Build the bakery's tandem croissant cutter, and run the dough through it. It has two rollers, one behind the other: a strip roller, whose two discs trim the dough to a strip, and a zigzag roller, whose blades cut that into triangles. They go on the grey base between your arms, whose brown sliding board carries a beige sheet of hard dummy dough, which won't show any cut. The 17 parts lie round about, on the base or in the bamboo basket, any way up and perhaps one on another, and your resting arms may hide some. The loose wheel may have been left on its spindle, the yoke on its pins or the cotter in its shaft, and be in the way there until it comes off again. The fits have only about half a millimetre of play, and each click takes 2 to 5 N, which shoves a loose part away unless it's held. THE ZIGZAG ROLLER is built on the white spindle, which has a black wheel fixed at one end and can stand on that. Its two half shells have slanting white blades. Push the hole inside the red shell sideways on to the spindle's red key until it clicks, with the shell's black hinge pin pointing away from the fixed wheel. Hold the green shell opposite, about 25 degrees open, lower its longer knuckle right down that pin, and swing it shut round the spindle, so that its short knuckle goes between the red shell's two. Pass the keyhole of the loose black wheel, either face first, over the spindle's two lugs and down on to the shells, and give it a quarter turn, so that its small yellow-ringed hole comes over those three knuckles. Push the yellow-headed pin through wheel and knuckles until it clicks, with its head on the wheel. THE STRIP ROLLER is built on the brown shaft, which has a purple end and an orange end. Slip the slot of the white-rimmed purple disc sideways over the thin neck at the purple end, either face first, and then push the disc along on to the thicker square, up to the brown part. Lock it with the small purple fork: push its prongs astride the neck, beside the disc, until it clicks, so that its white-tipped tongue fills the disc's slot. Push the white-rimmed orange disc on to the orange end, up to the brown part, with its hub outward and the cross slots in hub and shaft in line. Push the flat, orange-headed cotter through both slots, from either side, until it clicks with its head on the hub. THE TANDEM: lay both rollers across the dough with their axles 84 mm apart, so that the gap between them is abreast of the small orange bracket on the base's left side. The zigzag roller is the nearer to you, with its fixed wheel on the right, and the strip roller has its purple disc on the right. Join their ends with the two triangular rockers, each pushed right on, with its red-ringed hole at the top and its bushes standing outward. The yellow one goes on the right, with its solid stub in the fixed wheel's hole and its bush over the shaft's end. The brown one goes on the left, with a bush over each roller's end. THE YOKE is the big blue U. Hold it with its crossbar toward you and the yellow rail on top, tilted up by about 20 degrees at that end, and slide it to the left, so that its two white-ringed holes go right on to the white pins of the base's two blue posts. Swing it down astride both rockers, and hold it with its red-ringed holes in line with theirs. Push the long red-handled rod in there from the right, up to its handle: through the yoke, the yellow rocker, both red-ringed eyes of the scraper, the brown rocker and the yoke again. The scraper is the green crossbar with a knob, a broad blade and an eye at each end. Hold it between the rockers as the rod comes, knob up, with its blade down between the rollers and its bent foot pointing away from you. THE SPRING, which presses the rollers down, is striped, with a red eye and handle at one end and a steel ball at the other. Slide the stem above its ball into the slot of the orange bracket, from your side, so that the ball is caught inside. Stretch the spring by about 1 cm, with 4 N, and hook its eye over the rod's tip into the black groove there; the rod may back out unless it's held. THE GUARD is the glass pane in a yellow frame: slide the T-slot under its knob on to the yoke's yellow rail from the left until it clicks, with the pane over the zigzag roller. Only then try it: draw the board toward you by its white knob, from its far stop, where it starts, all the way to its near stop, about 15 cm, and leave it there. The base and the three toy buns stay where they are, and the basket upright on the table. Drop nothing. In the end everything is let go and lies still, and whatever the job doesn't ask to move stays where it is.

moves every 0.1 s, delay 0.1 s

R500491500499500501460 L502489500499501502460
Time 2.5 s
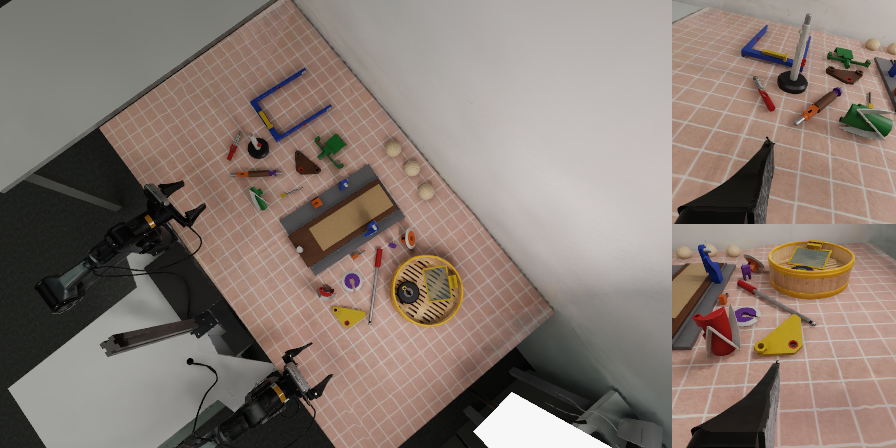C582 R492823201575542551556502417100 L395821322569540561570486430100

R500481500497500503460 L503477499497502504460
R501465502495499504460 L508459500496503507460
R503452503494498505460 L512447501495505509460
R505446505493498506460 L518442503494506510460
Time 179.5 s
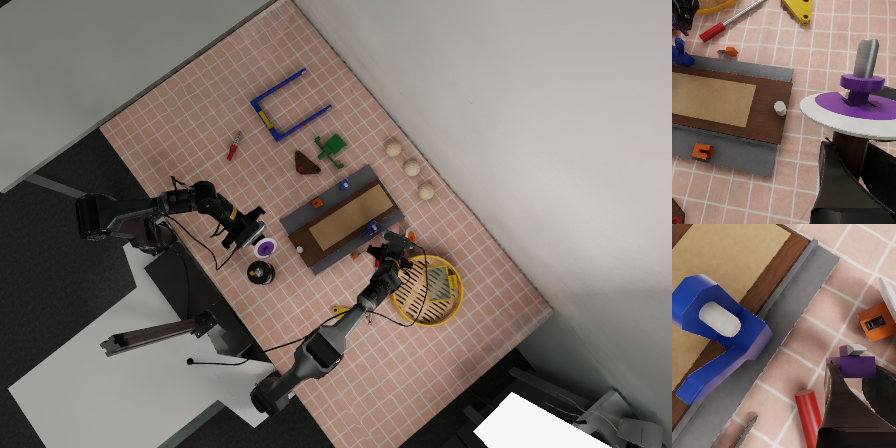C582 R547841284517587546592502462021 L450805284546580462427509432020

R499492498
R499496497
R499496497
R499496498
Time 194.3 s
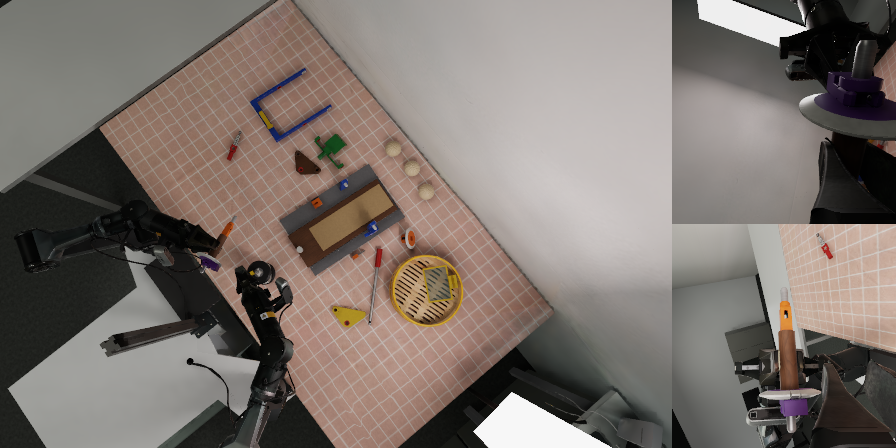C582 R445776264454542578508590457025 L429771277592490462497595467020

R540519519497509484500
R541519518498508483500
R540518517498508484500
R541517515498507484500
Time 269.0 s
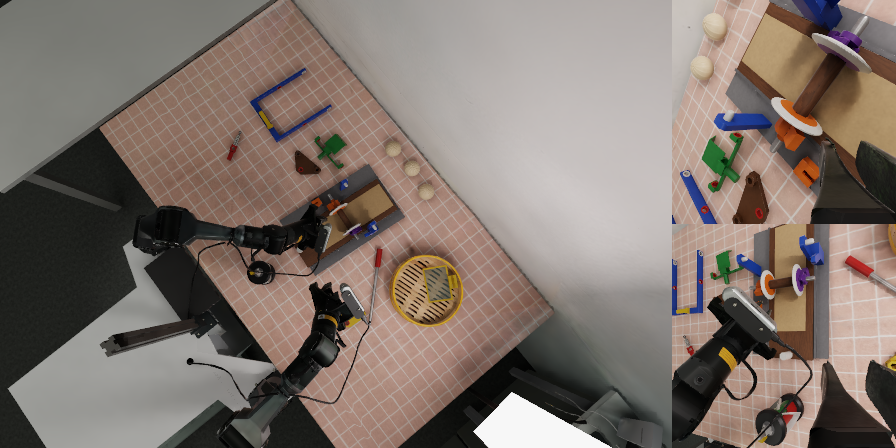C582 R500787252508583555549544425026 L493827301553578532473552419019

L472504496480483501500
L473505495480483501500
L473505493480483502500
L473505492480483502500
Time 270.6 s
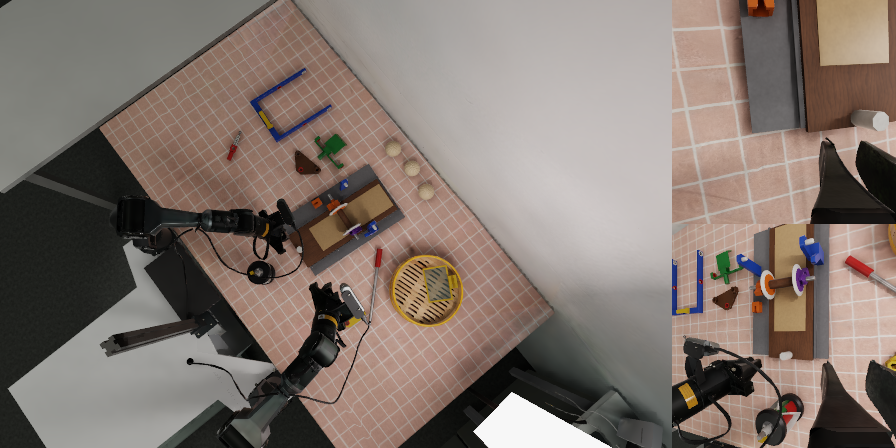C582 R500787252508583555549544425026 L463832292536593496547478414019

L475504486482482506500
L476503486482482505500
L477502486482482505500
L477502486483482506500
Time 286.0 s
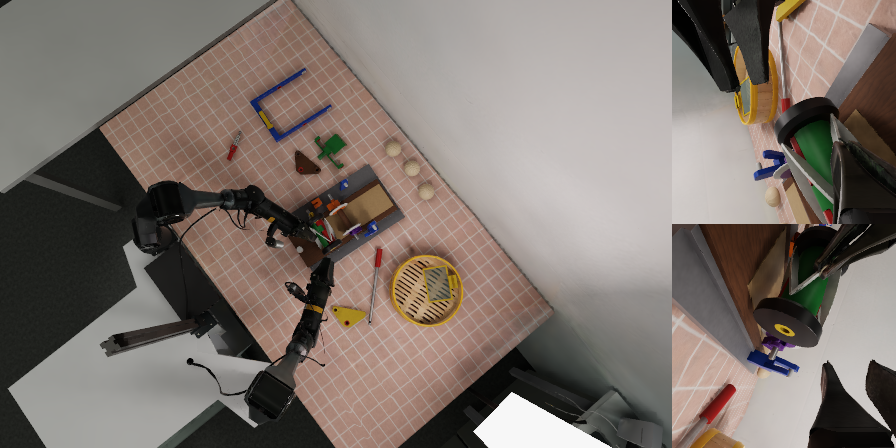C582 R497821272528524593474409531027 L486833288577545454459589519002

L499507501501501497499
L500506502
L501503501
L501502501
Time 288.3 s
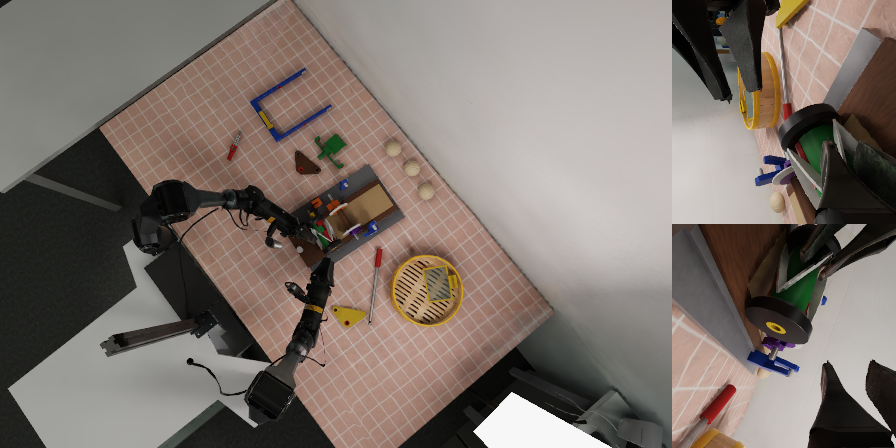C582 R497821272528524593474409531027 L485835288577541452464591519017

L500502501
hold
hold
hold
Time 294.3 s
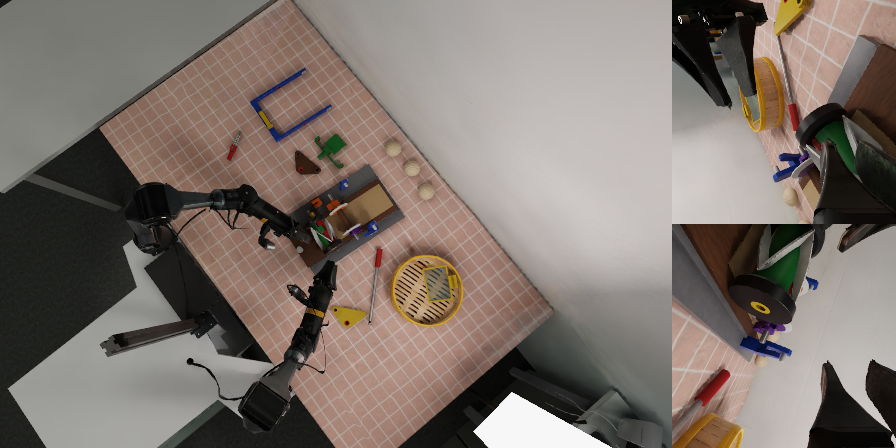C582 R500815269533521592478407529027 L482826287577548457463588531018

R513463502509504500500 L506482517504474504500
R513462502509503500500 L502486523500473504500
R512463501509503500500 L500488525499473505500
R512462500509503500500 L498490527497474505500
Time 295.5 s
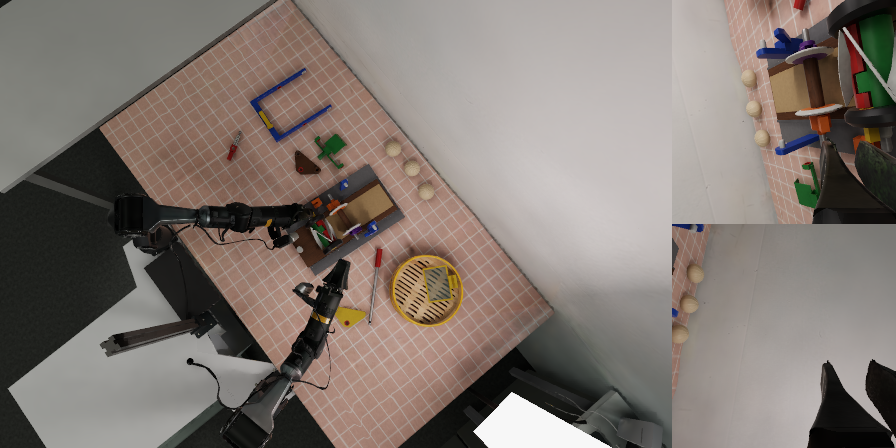C582 R509778269540490591476403500027 L483818306576563516439577483018

R515463490507505499500 L491504508489480509500
R517464489506506499500 L492507503487481510500
R518465487506507499500 L492510499486481511500
R519467486505508500500 L494511493485482511500
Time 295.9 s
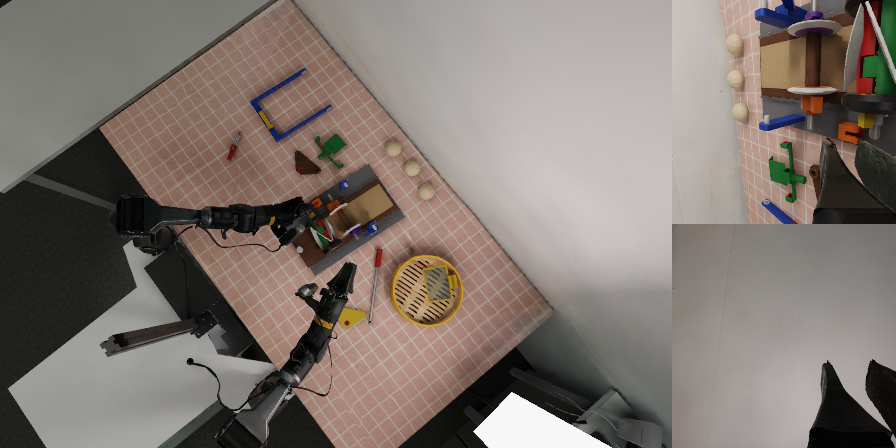C582 R513766266544482588474404493027 L481818309566571523439569461018

R521468484505508500500 L495510489484483511500
R523471482505509501500 L499509482483484511500
R523474481505509502500 L502508477482485511500
R520480484503508502500 L505506472484487510500
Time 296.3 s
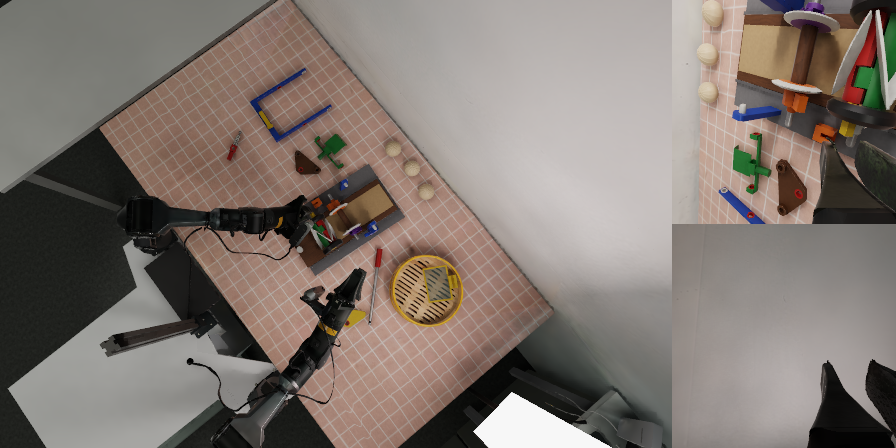C582 R518756261550477583471405491027 L482820306555581522443555439018

R517486487502507502500 L506505471486490508500
R513490490502506502500 L506504474489493507500
R511492492502505502500 L504503478491495506500
R509493494501504502500 L500502484494497505500
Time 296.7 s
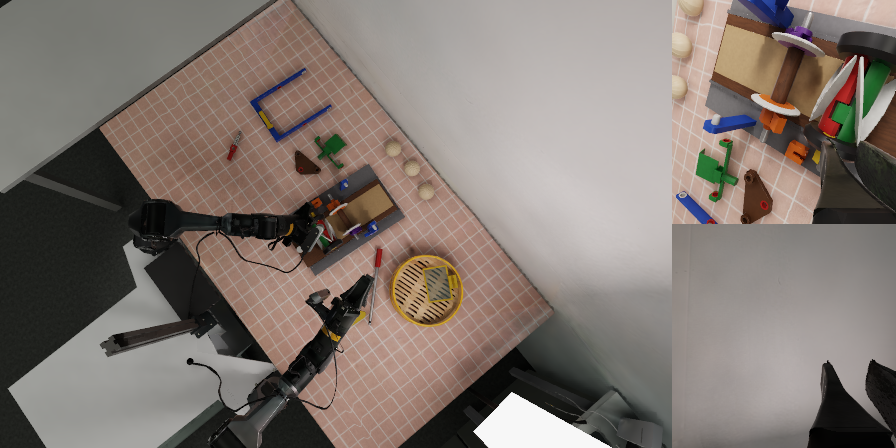C582 R522752258555475580472405490027 L486821299547587515448541425018

R509494494500504501500 L499502487496498504500
R508495494500503501500 L500501488497499503500
R508495494501503501500 L500501487497499503500
R508495495501503501500 L500501487497499503500
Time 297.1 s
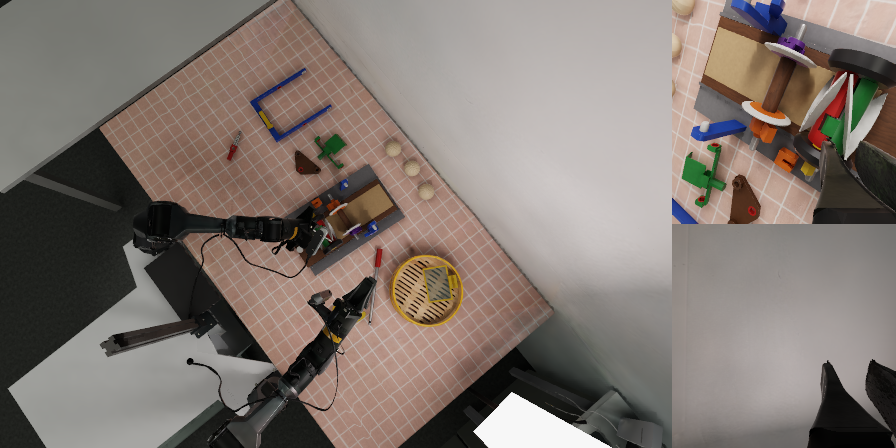C582 R523751257557475578472404490027 L488821295545588513449537422018

R507494496 L500501487497499503500
R507494495501503501500 L500500488497500503500
R507495495501503501500 L499501489497500503500
R506496496 L497501492498500503500
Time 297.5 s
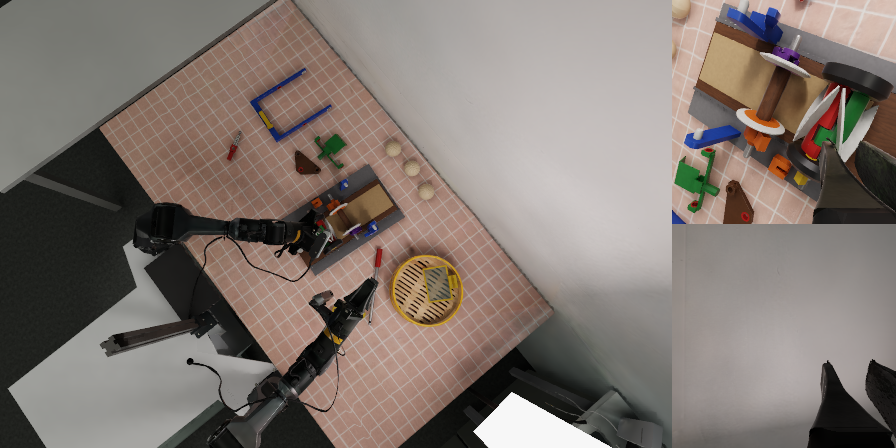C582 R524750256558475578472404490027 L489821293544589511450535421018

R505497497 L496501494499500503500
R505497497 L495501495
R505497497 L496501495
R505497498 L496501495
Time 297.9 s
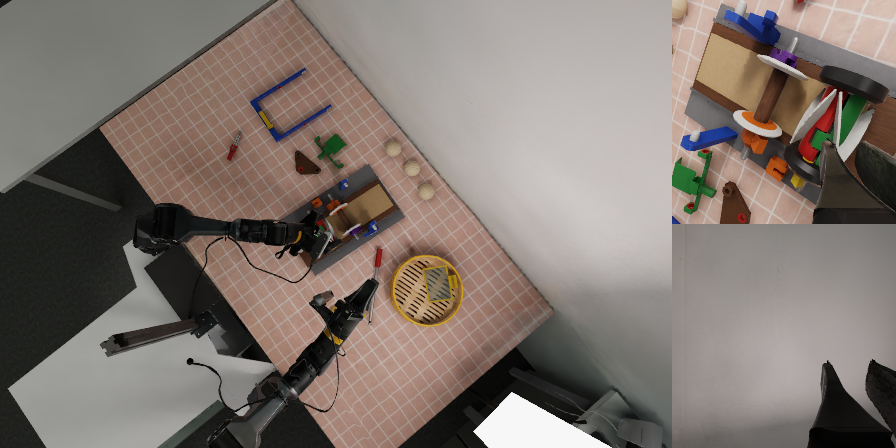C582 R524750256558475577472404490027 L489821292544589511450534420018

R504497498 L496501497
R502498499 L498500498
R502500499
hold
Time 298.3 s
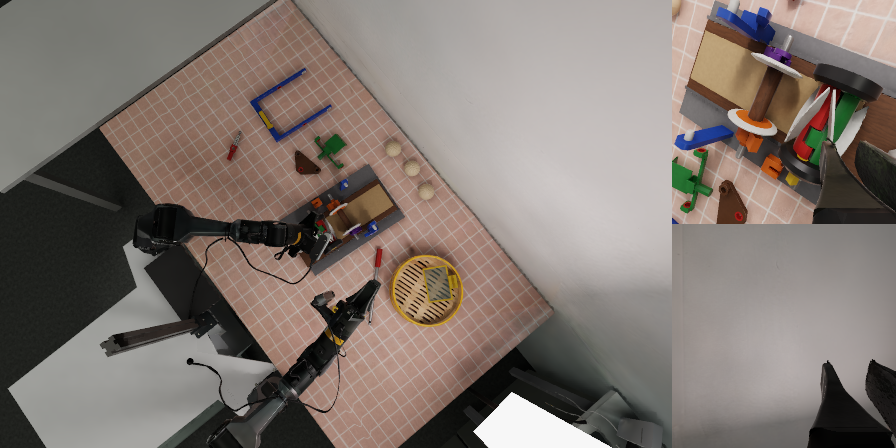C582 R525749255560475576472404490027 L489822291542590510450532420018

hold
hold
hold
L504507500499500500500
L508513500498500501500
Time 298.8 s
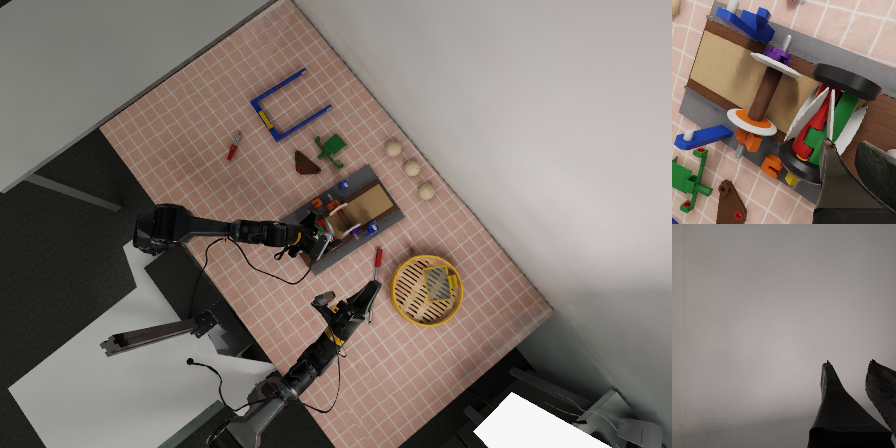C582 R525749255560475576472404490027 L489822291542590510449532420018

L509515500
L509514502
L508510504
L509508504
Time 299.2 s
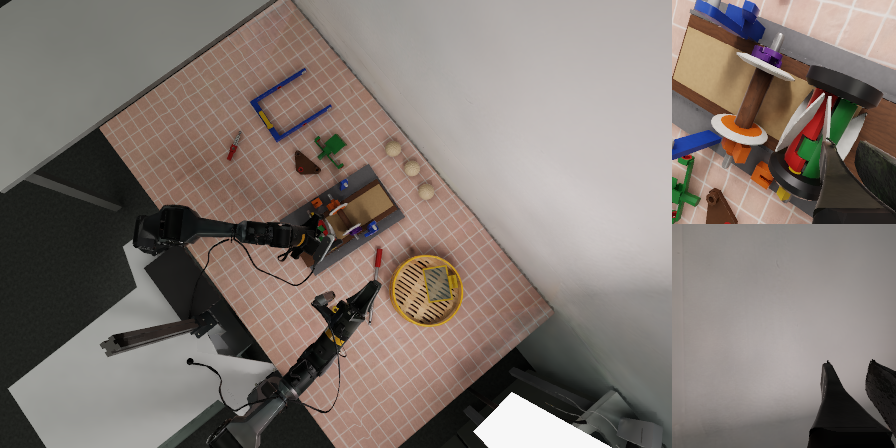C582 R526749255560475576473404490027 L490827290539592508449529419018

L509507504
L508505504
L508505504
L508505504
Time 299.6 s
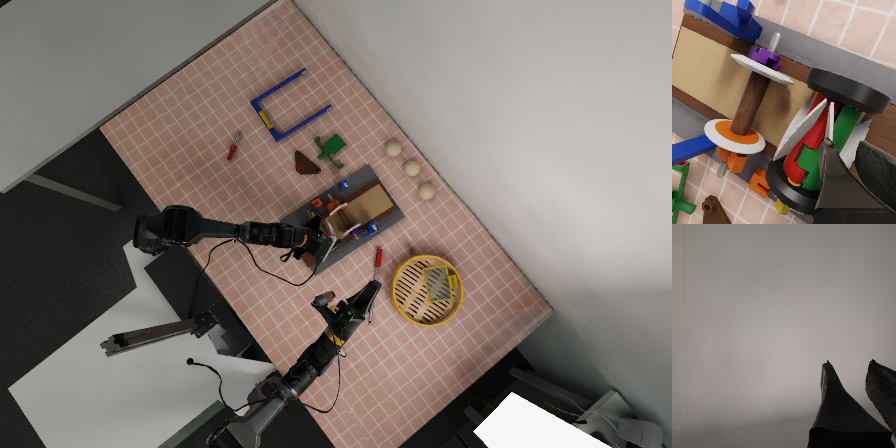C582 R526749255560475576473404490027 L491830290539592508448529419018

L508505504
L506503504
L505501504
L504499504
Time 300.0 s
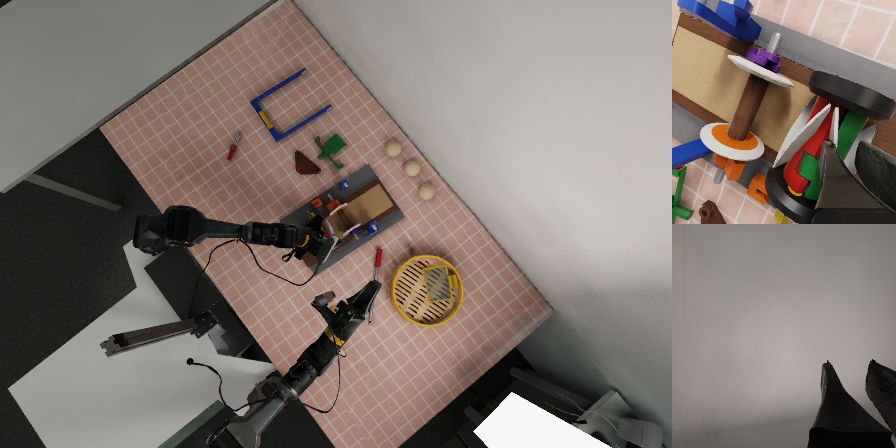C582 R526749255560475576473404490027 L492831290539592508448529419018

L504498504
L504499504
L503499503
L502499502
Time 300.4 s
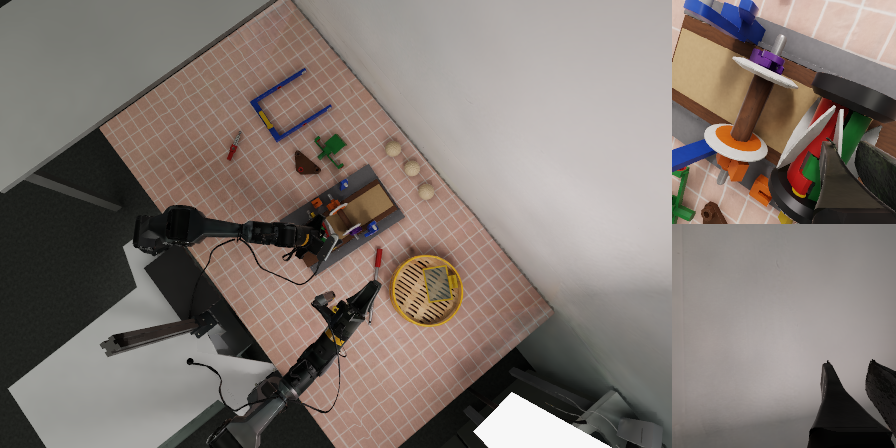C582 R526749255560475576473404490027 L493831290540591508449530419018

hold
hold
hold
L500500500499500501482
L500500500499500500482
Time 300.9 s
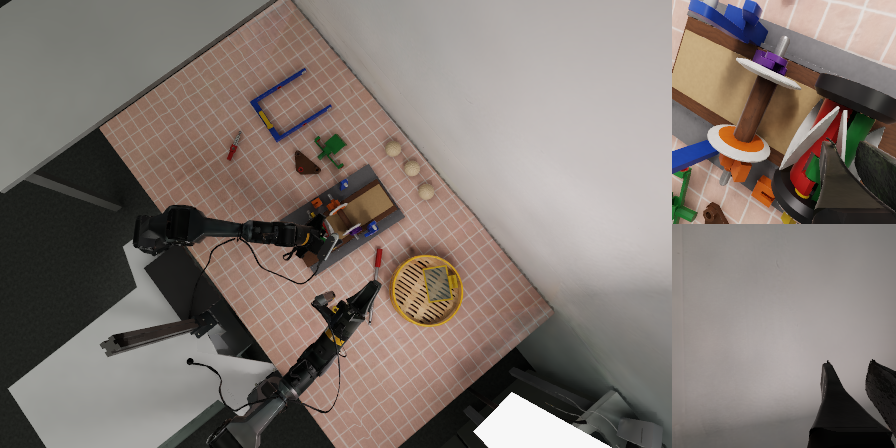C582 R526749255560475576473404490027 L493831291541591508449530419012

L500500500500500500495
hold
hold
hold
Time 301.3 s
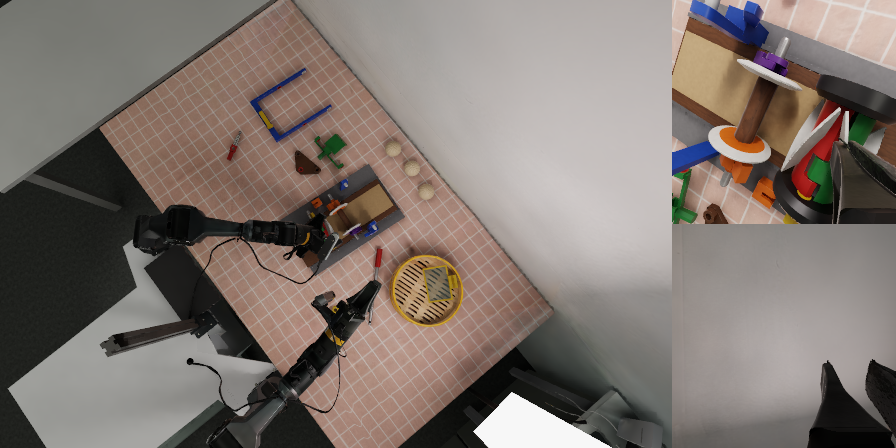C582 R526749255560475576473404490027 L493831291541591508449530419002

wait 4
L498500500500501501499
L498500499500502501499
L497500499500503501499
L496500499500504500499
L497500499
L497500499
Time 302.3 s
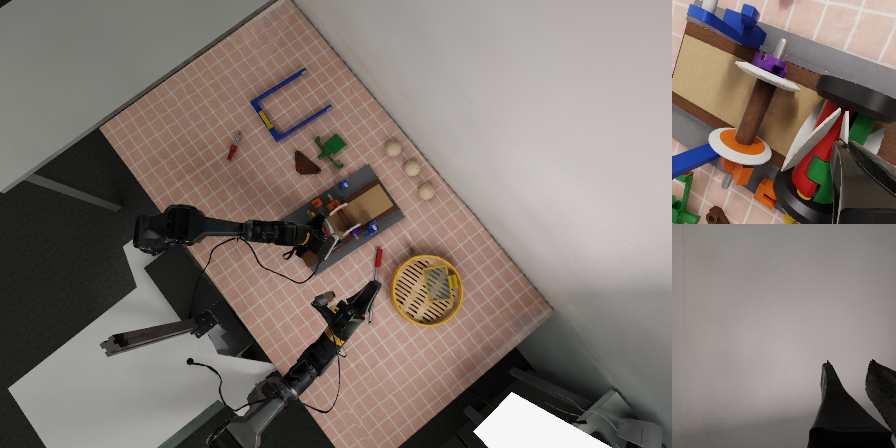C582 R526749255560475576473404490027 L493831291541591507447530421002

L497500499
L497500499
L498500499
hold
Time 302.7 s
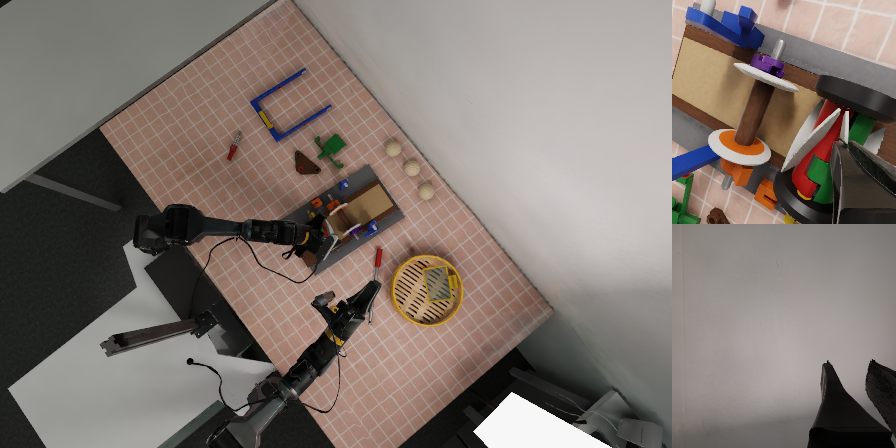C582 R526749255560475576473404490027 L493831291542591506446530422002

hold
hold
hold
hold
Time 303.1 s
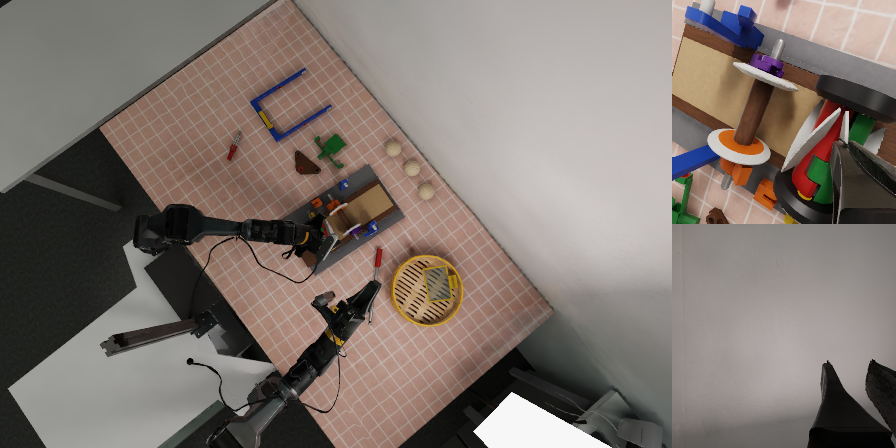C582 R526749255560475576473404490027 L493831291542591506446530422002

hold
hold
L499500500500500501516
L500500500500500501516
L500500500500500500511
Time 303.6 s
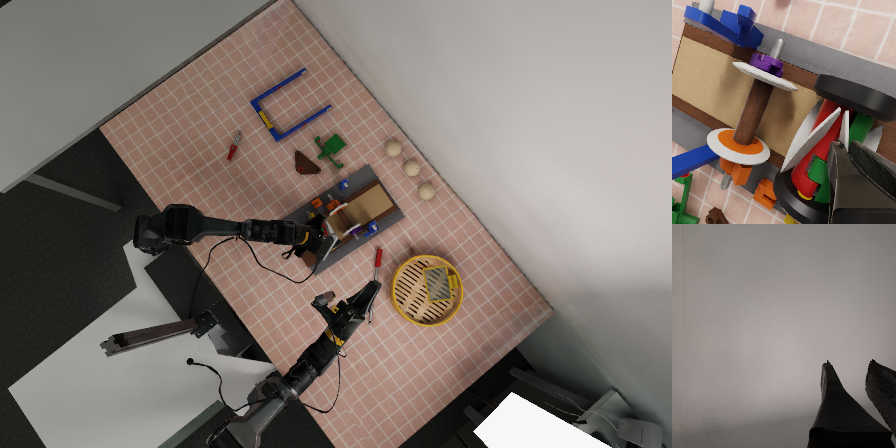C582 R526749255560475576473404490027 L493831291541591506446530421011

hold
hold
hold
hold
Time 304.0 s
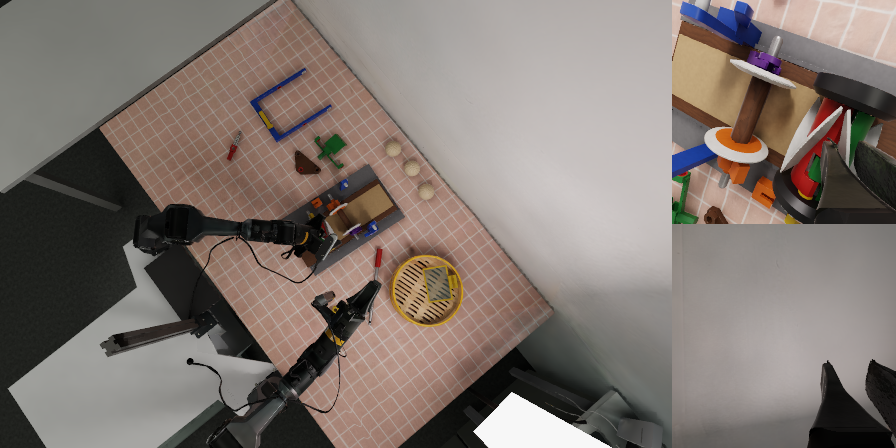C582 R526749255560475576473404490027 L492831291540591506445529421017

hold
L501499500500500499483
L501499500500500499483
hold
hold
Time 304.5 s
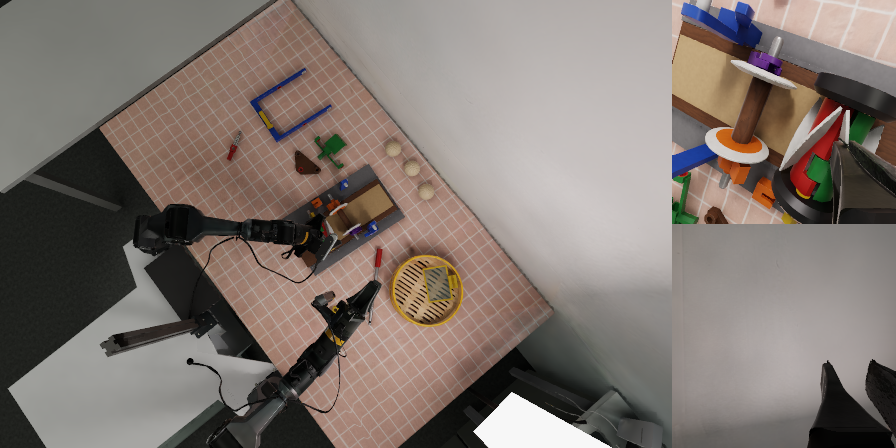C582 R526749255560475576473404490027 L492831291541591506446529421002

hold
hold
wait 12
L500500500500499500516
L500500500500499500516
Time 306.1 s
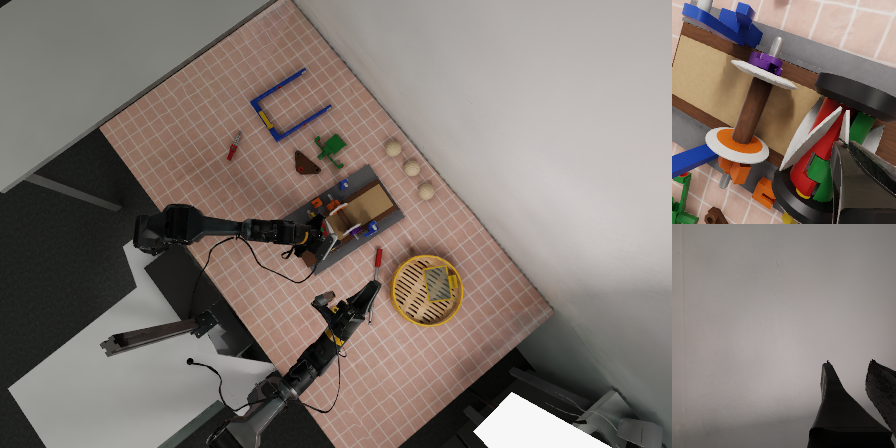C582 R526749255560475576473404490027 L492831291541591506446530421004

L500500500500500501511
hold
hold
hold
hold
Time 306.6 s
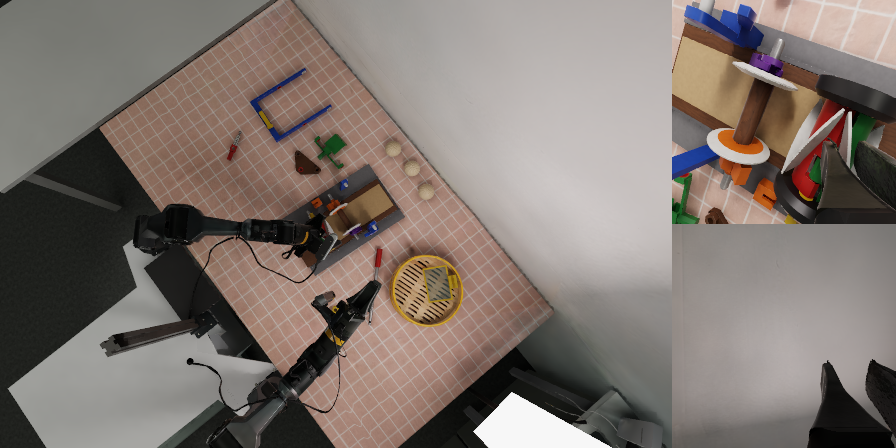C582 R526749255560475576473404490027 L493831291542591506446530421017

hold
hold
L500502500
L500502500
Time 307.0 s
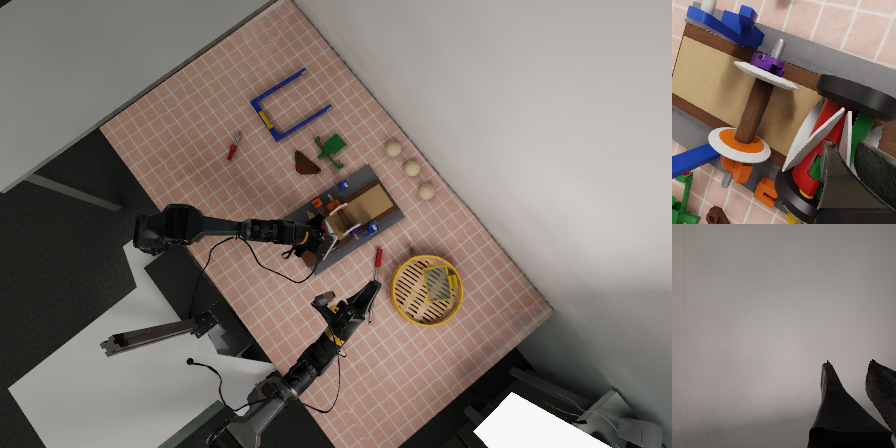C582 R526749255560475576473404490027 L493830291541591506446530421017

L500502500
L500502500
hold
hold
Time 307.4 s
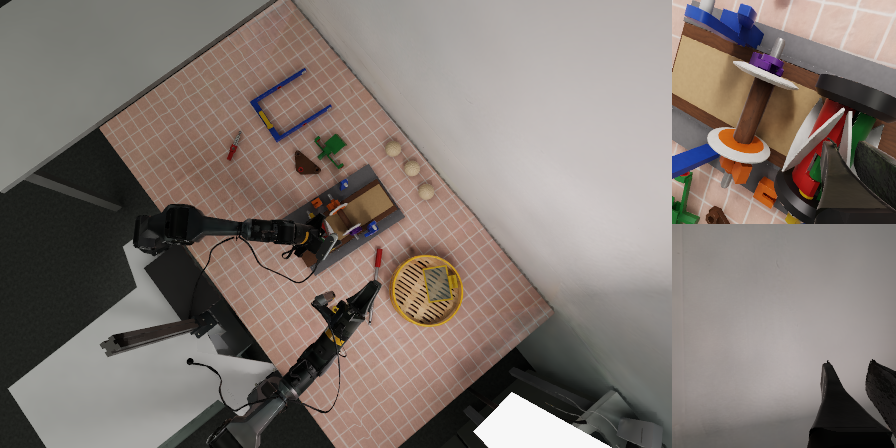C582 R526749255560475576473404490027 L493831291541591506446530421017

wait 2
R503510502499500506510 L498497500
R506520505497500511510 L497494499
R508534507496500518505 L495490499
R509544509495500523500 L494486499
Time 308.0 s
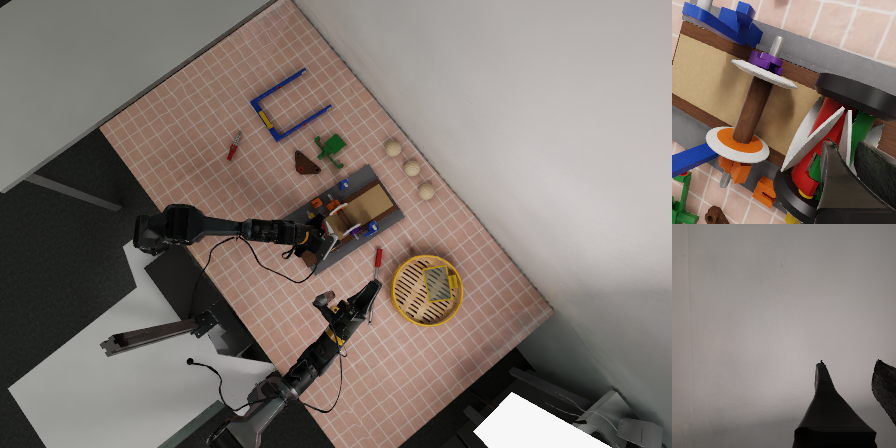C582 R527751255561479576478403491036 L492831291540591506446529421017

R509549508494501526500 L493483499
R508552507494501527500 L493482499
R505553506494502527500 L493482500500499498500
R503552505495503527500 L492483501
